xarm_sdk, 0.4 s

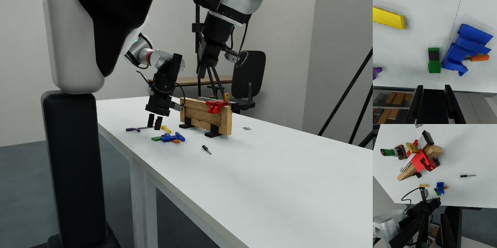R 235 -116 269, 13 43 -89, -39 -81 -45, 21. L 122 37 59, -8 -2 -100, 16 -99 1, 36. Camera -296 -916 328, 49 83 -25, 86 -51 0
right.set_servo_cartesian([234.7, -116.1, 268.7, -153.4, 3.4, -23.9])
right.set_gripper_position(352)
left.set_servo_cartesian([122.1, 36.6, 58.6, 179.7, 4.4, 9.1])
left.set_gripper_position(618)

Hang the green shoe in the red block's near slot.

right.set_servo_cartesian([233.9, -116.6, 268.4, -153.5, 3.3, -23.6])
right.set_gripper_position(335)
left.set_servo_cartesian([122.1, 36.9, 54.9, 179.8, 4.4, 9.1])
left.set_gripper_position(598)
